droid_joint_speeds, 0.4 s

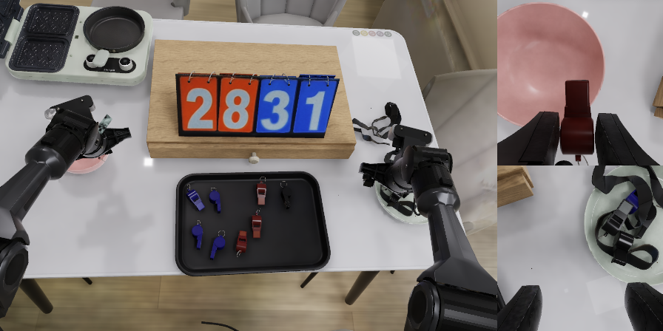R joints -15 86 -63 -7 48 8, 336 -399 144, 33 -18 -93, -33 -94 7, 58. L joints -13 107 -80 12 44 -40, 436 222 119, 41 9 -91, 30 -95 4, 22. Camera -9 -8 869, 47 -11 -88, -6 -99 10

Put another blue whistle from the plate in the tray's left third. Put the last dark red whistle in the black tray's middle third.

[-0.59, 0.39, -0.59, 0.21, 0.31, -0.27, 0.25, 0.00, 0.00, 0.00, 0.00, 0.00, 0.00, 1.00]
